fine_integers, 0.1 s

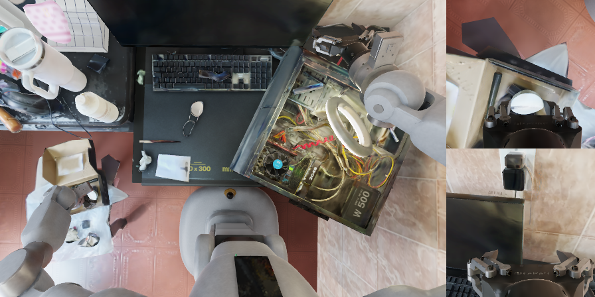R 657 -221 312, 80 12 -59, 16 -99 1, 102. L 135 646 -265, -6 8 -100, -82 -58 0, 59. Camera 295 74 971, 5 -2 -100, 2 -100 2
65692,-22102,31152,-27438,-2231,-13864,10180,13508,64647,-26511,-27496,14255,1333,5948

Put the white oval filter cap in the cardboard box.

65692,-22102,31151,-27439,-2231,-13864,10180,13507,64647,-26510,-27501,14257,1315,7558
